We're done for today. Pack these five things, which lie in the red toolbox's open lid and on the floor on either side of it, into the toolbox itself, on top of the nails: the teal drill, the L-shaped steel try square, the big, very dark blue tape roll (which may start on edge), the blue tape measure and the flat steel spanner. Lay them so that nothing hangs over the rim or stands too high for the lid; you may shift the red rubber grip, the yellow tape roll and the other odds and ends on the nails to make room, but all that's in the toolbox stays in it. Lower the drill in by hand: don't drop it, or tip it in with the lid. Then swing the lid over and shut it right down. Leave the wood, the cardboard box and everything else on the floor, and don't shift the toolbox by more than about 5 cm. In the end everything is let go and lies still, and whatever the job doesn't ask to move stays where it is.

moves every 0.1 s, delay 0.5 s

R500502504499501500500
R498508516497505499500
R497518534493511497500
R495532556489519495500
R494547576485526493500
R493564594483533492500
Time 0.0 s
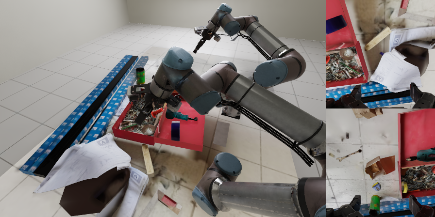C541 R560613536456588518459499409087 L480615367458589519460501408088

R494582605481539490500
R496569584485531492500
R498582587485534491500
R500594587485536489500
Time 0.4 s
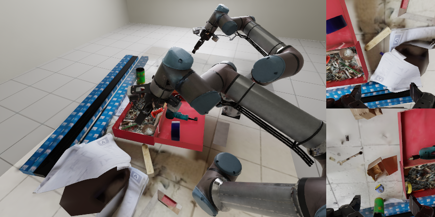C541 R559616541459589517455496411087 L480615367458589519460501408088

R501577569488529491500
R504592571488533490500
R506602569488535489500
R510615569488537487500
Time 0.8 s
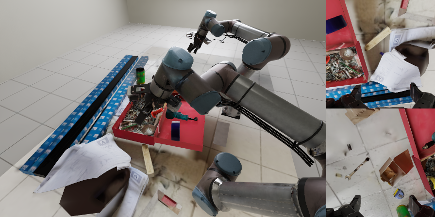C541 R558633566470595513429488430087 L480615367458589519460501408088

R508593553491530490500
R510593546492529489500
R511587538493526490500
R511581532494523491500
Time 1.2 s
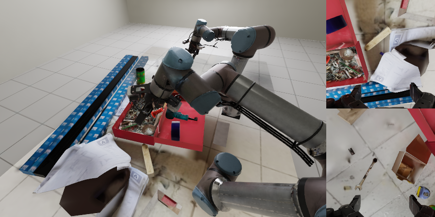C541 R558653584481598509413487453087 L480615367458589519460501408088

R510566524496519493500
R507545516497513495500
R504527510499507497500
R502514505499504498500
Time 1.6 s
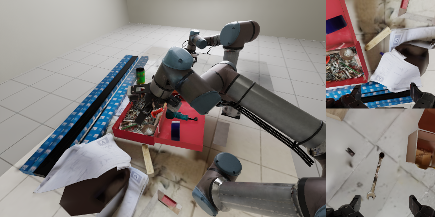C541 R560675597491599504403492477087 L480615367458589519460501408088

R501507503
R501503502
hold
hold
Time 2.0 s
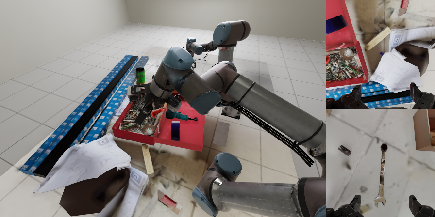C541 R562694604499600500400499496087 L480615367458589519460501408088

hold
hold
hold
hold
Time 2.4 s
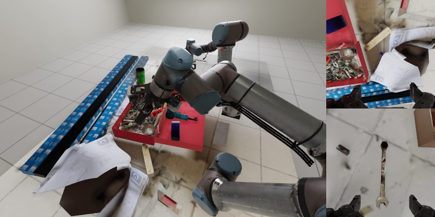C541 R563696605500600500400500498087 L480615367458589519460501408088

hold
R500505498500500500460
R500510495500500500460
R500514493500500500460
R500518491
R500519491500500500460
R500520490500500500466
R500521490500500500481
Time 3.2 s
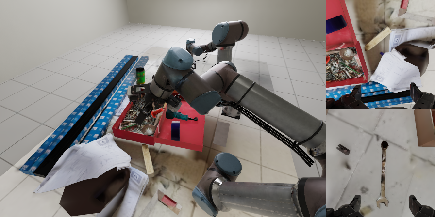C541 R563697605500600500400500498087 L480615367458589519460501408088

R500520490500499500482
R500516492500499500486
R500515493500499500494
R500514493
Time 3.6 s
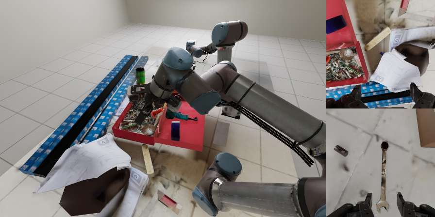C541 R563700603500600500400500498048 L480615367458589519460501408088

R500513493
R500513493
R500513493
R500512494
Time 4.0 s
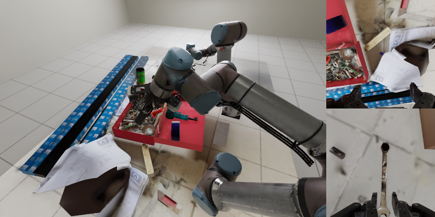C541 R563705601500600500400500498029 L480615367458589519460501408088

R500511494
R500510495
R500509496
R500509496
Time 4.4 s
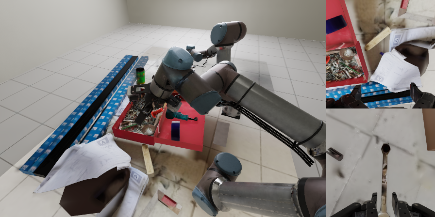C541 R563708600500600500400500498029 L480615367458589519460501408088

R500508497
R499508497
R499507497
R499506497
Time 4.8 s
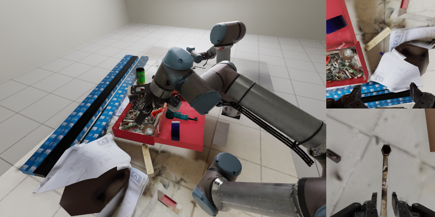C541 R563710599500600500400500498029 L480615367458589519460501408088

R500505497
R500505498
R500505498
R500505498
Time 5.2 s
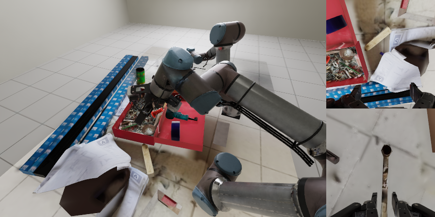C541 R563712599500600500400500498029 L480615367458589519460501408088

R500505498
R500505498
R500505498
R500505499
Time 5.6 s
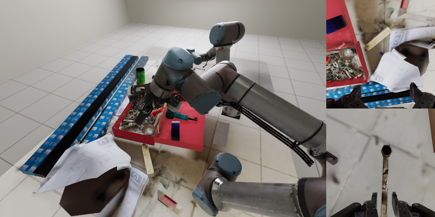C541 R563713598500600500400500498029 L480615367458589519460501408088

R500505499
R499505499
R499504499
R500503498
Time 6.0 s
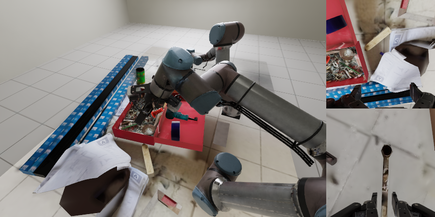C541 R563714598500600500400500498029 L480615367458589519460501408088

R500502498
R500502498
hold
hold
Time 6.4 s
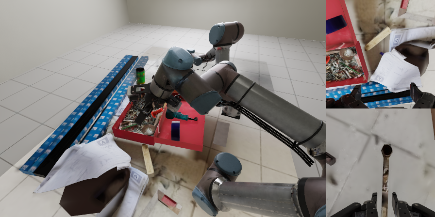C541 R563715598500600500400500498029 L480615367458589519460501408088

hold
R500502499
R500503499500500500470
R500503499500500500470
R500502500500500500470
hold
R499501500500500500478
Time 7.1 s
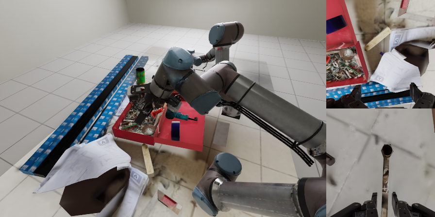C541 R563716598500600500400500498029 L480615367458589519460501408088

R499500500500500500488
R499500500500500500488
R496492498500500500488
R489470492
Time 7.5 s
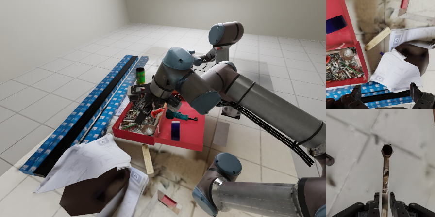C541 R563716598500600500400500498017 L480615367458589519460501408088

R480442484
R473415475
R472403468
R476413469
R484436476
R490459484
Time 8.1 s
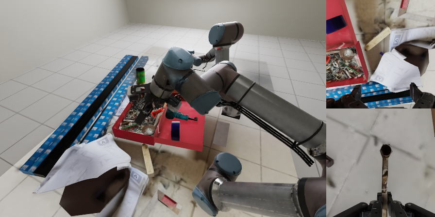C541 R562715597500600499400500498012 L480615367458589519460501408088

R495477491
R497488496
R498493499
R499495500
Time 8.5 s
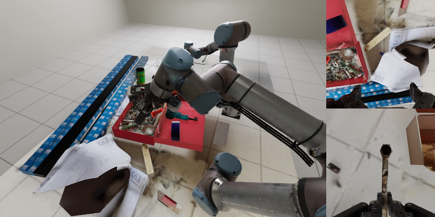C541 R556695591500600500400500498012 L480615367458589519460501408088

R499496500
R499497500
R499497500
R499497500
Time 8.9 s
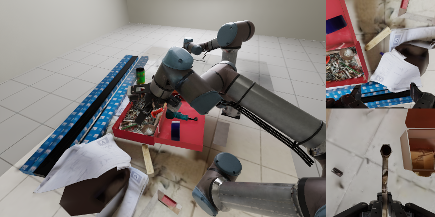C541 R555688588500600500400500498012 L480615367458589519460501408088

R499497500
R499497501
R500498501
R500498501
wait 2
R493499499
R475497493
R447495483500499500490
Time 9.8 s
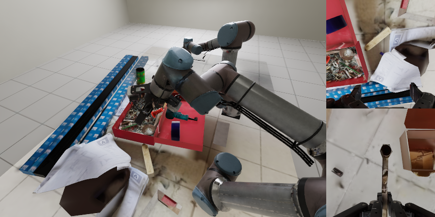C541 R554687587500600500400500498012 L480615367458589519460501408088

R414494467500498500490
R382493447500496500490
R400495452500497500490
R381494431500496500490
R412497445
R391497418500496500490
R417498434
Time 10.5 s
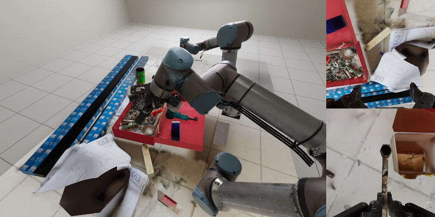C541 R543686584500600500400500497012 L480615367458589519460501408088

R396498402499497500490
R421499421
R404500388499497500490
R428501411
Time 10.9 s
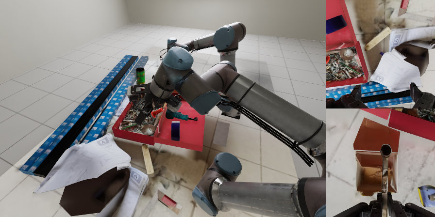C541 R517684571500600500400500494012 L480615367458589519460501408088

R416502378500496500490
R438502404
R431503375500497499490
R450503403
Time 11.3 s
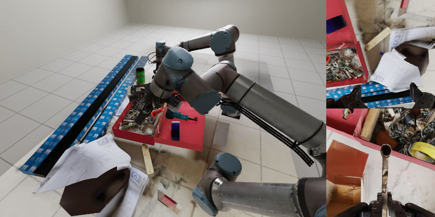C541 R495683551500600500400500492012 L480615367458589519460501408088

R448504380500497499490
R453505370500497500490
R465505395
R471505398
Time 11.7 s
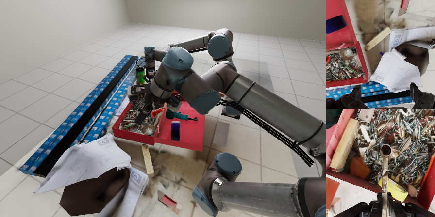C541 R476683527500600500401500489012 L480615367458589519460501408088

R480505421
R487504445
R492503465
R496503481
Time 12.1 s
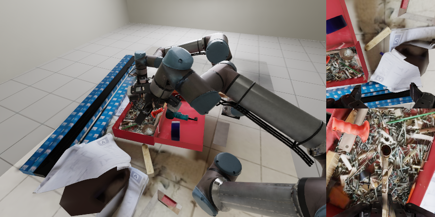C541 R463683499500600500401500487012 L480615367458589519460501408088

R498503491
R499503496
R500503498
R500502499
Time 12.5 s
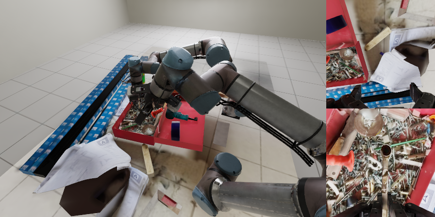C541 R457684479499600500401499485012 L480615367458589519460501408088

R500502499
hold
hold
hold
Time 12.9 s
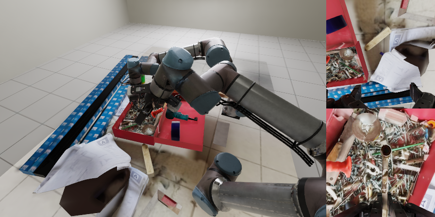C541 R456684476499600500401499485011 L480615367458589519460501408088

R500507500
R500512500
R500517501
R501521500
R501523500
R501524500
R501524500
R501524500
R500519500
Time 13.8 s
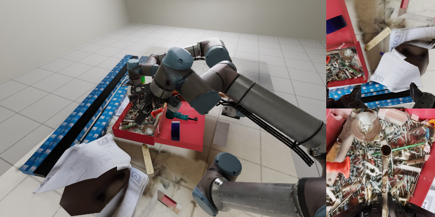C541 R456686475500600500401500485011 L480615367458589519460501408088

R500518500
R500517501
R501515501
R501515501
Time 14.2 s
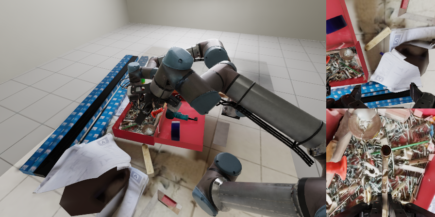C541 R456692475500600500401500485011 L480615367458589519460501408088

R501514500
R501514500
R501513500
R501512501
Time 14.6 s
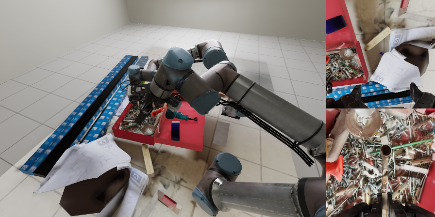C541 R456696475500600500401500485011 L480615367458589519460501408088

R501511501
R500510501
R500509501
R500508500
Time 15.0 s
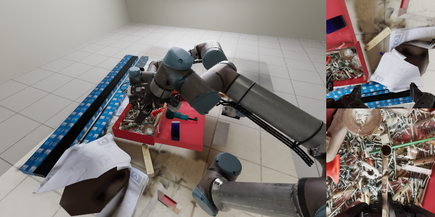C541 R456699475500600500401500485011 L480615367458589519460501408088

R501508500
R501507500
R501506500
R501506501
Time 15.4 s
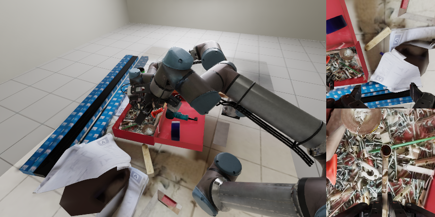C541 R456702475500600500401500485011 L480615367458589519460501408088

R501505501
R501505501
R501505501
R500505500
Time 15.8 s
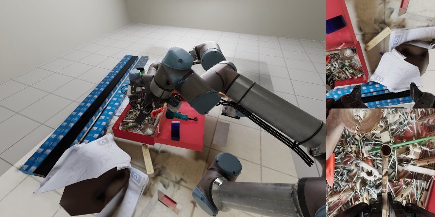C541 R456703475500600500401500485011 L480615367458589519460501408088

R500505500
R500505500
R501505500
R501505501
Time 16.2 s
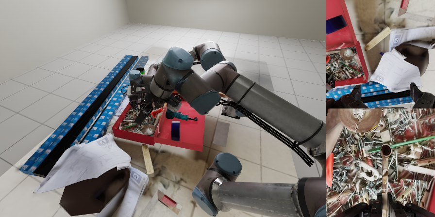C541 R456704475500600500401500485011 L480615367458589519460501408088

R501504501
R501504501500499499516
R501503501500499499516
R501503500500499500516
